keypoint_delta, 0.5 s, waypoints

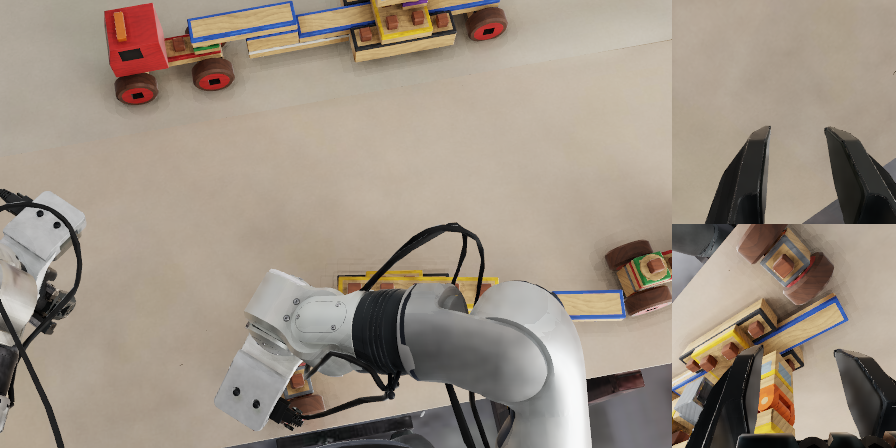R -34 798 146, 7 99 8, -86 2 51, 42. L -285 806 190, 9 99 14, 82 0 -57, 30. Camera 929, 0 95 32, 100 0 0

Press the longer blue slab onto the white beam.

R489506531509494475569496516 L500500500496500503503500498
